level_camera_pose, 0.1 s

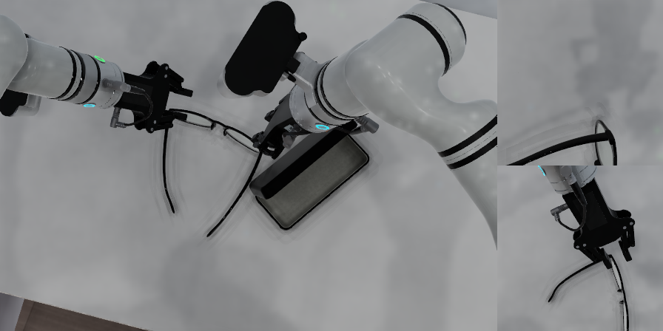R 24 834 299, -32 94 15, 50 3 87, 26. L -93 945 375, 53 83 18, 24 -35 91, 26. Camera 1034, 0 96 29, 100 0 0
R506708325468594515550503587026 L477736344553583518524465591026

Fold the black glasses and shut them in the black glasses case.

R506708325469594514550503587026 L477737344553583518523466591026
